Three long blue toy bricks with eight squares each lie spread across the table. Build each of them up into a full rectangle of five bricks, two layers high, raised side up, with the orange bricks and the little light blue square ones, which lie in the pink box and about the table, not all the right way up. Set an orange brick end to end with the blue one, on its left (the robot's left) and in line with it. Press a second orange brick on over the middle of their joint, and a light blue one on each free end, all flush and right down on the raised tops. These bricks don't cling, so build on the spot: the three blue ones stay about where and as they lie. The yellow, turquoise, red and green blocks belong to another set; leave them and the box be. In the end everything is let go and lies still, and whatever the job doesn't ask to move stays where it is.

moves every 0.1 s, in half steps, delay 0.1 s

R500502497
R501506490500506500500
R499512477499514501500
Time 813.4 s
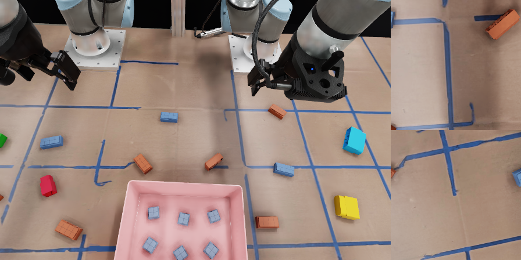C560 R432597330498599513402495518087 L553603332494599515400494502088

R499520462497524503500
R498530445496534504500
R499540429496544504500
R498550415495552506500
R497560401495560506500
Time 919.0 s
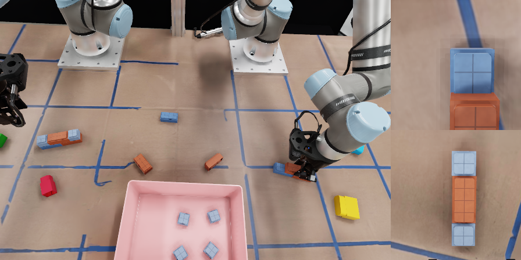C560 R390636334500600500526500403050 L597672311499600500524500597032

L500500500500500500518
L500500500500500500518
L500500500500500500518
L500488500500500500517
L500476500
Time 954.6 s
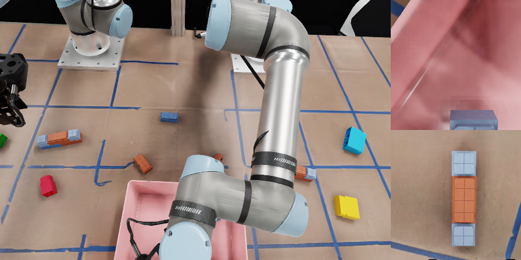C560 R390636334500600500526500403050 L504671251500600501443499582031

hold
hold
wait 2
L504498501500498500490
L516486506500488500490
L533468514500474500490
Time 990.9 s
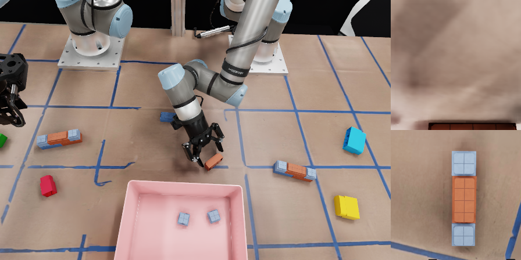C560 R390636334500600500526500403050 L528675318545571446577500564083

L501498499500500500460
L501498499500500500460
hold
L500486500500500500460
L499476501500500500460
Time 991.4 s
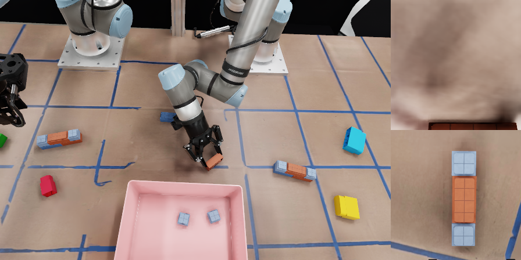C560 R390636334500600500526500403050 L528675318545571446577500564063

L499464501500500500460
L499456501500500500460
L499464501
L499474501
L499484501
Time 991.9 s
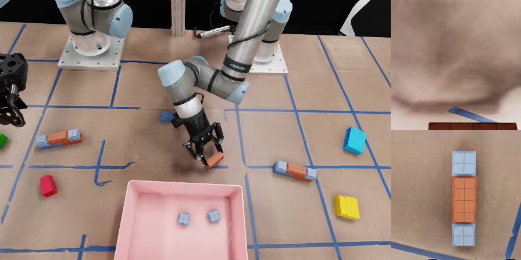C560 R390636334500600500526500403050 L528671318545571446577500564063

L499490501
L497494500
hold
hold
hold
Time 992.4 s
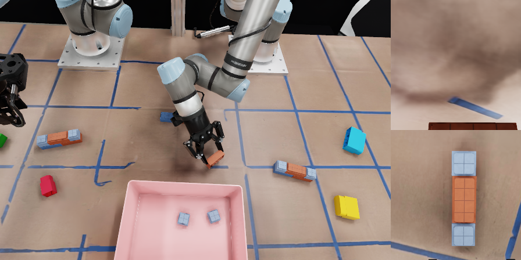C560 R390636334500600500526500403050 L528669318545571446577500564063

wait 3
L500502500503502500490
L494500497507504501490
L487494496517508502490
L480486495529512504490
L474472499539516508490
L469460505547518513490
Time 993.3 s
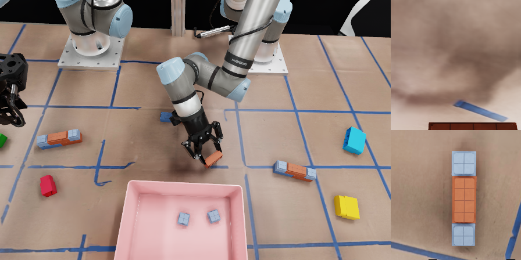C560 R390636334500600500526500403050 L526669318543575449579497562063

L467448516553520515490
L466434529556520518490
L467424540556520518490
L472418550555518520490
L476416554549516520490
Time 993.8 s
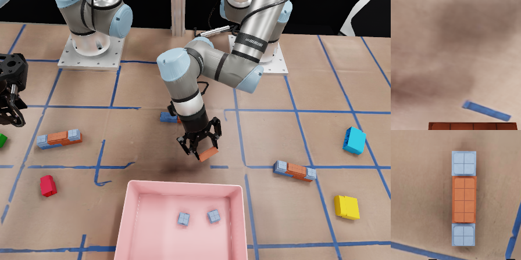C560 R390636334500600500526500403050 L521662320532589468585488551063

L480424552541514518490
L487438542531510514490
L490458529519506509490
L495472517510504506490
L499484510504502504490
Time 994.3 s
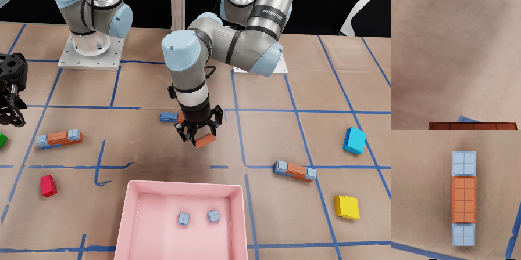C560 R390636334500600500526500403050 L518652327523596484589485542063

L502490504
L501494501
L501496501
hold
L500502503503500500490
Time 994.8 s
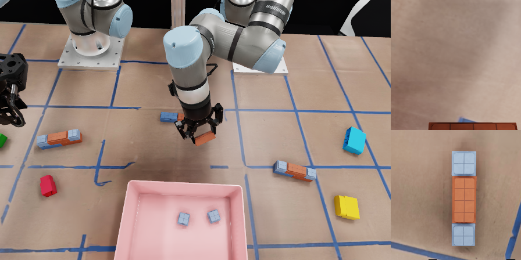C560 R390636334500600500526500403050 L518651328522597485590486541063

L492514506513506501490
L482530514526512501490
L467548522541520502490
L457564534557528505490
L446572546570532509490
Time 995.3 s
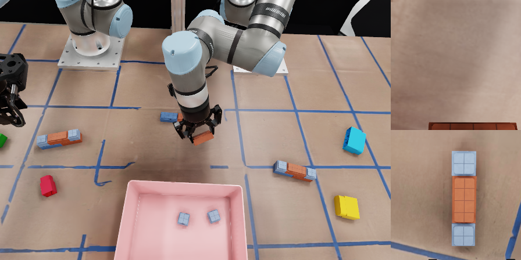C560 R390636334500600500526500403050 L516653329521598493592483536063

L440572559580536515490
L433566569587536519490
L431556575591534525490
L431544578591530527490
L432532576588526530490
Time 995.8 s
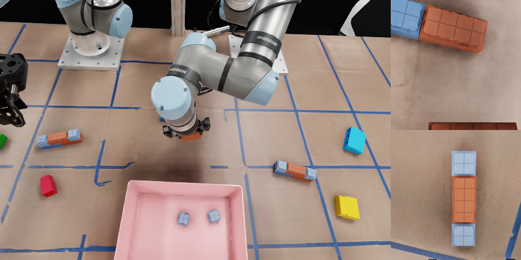C560 R390636334500600500526500403050 L507663338515594530598481511063

L436520569580520531490
L441510560571514529490
L450502547558508525490
L462500533542506519490
L476500521528502511490
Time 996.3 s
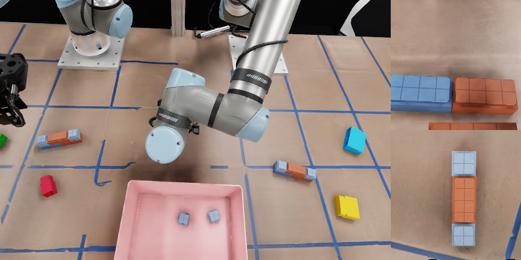C560 R390636334500600500526500403050 L498666348507577564600495495063

L487502512516502506490
L493504505507500504490
L496504502
L497504500
L499504499
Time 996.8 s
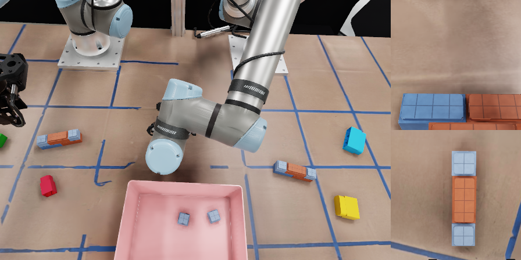C560 R390636334500600500526500403050 L496665350504571570600499494063

L500504500
hold
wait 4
L501500511
L501500523
L500500524
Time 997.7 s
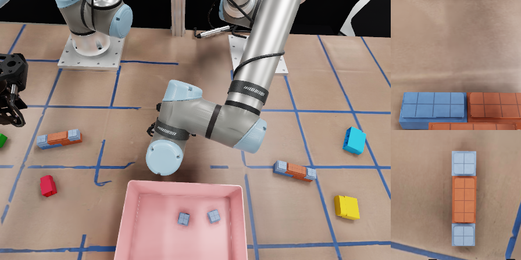C560 R390636334500600500526500403050 L495666350504571570600500495063

L500496530
L499496534
L499496531
L499498531
L499498531
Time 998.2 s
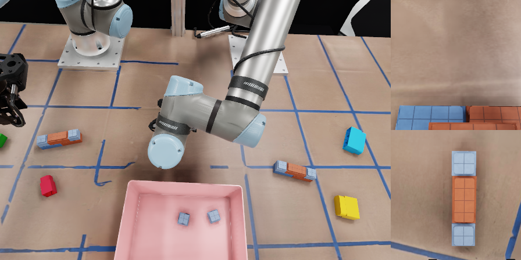C560 R390636334500600500526500403050 L496666355504571571600499495063

L497498530
L499498526
L498498523
L497500521
L497500521
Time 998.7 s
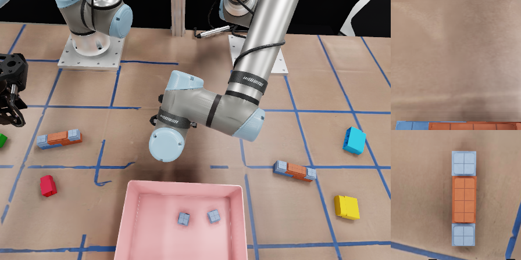C560 R390636334500600500526500403050 L496667359504571571600499495063

L498502520
L498502520
L499504516
L498504511
L498506509
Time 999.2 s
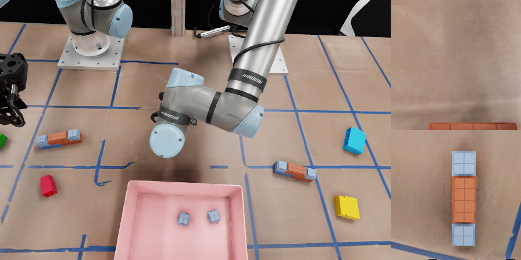C560 R390636334500600500526500403050 L496667361504571571600499495063

L497506506
L497506506
L497506506
L499506504
L497506503
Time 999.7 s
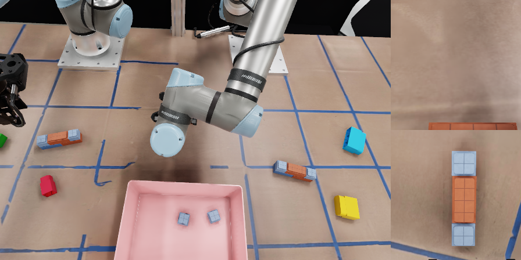C560 R390636334500600500526500403050 L496669362504571570600499495063

L497506503
L497508503
L497508503
L497508503
L497508503
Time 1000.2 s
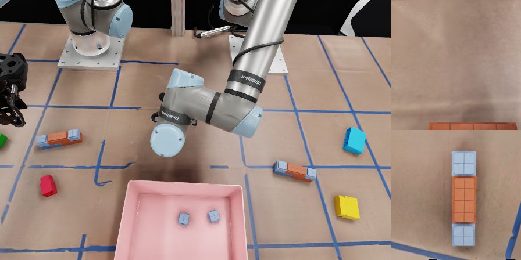C560 R390636334500600500526500403050 L496670362504571570600500495063

L497506503
L497506503
L497508503
L497508503
L499508501
L499506504
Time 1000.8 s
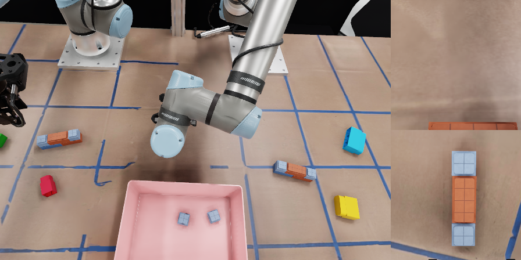C560 R390636334500600500526500403050 L496670362504571570600500495063

L500502503
L499500501
hold
L499500501501502501520
L499498501501502501520
L499498501501502501520
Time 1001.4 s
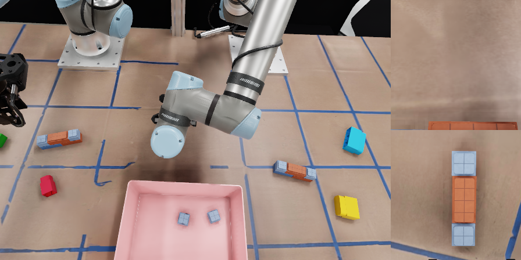C560 R390636334500600500526500403050 L496671362504571570600500495063

L499498501500500500520
L498492490500500500519
L497486479
L498480469
L498476463
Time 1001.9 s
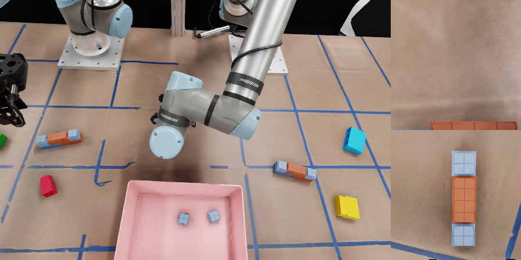C560 R390636334500600500526500403050 L496670362504570571600500494083

L501480466
L502480464
L501478463
L501476460
L500474457
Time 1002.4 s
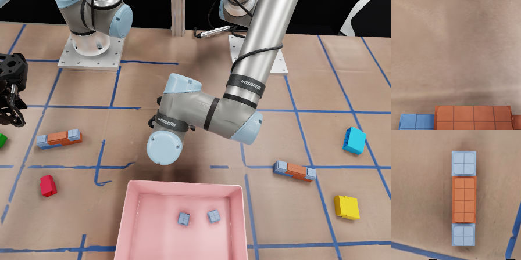C560 R390636334500600500526500403050 L495667357504570571600500494083

L501478466
L501486474
L503492484
L502496491
L503498494
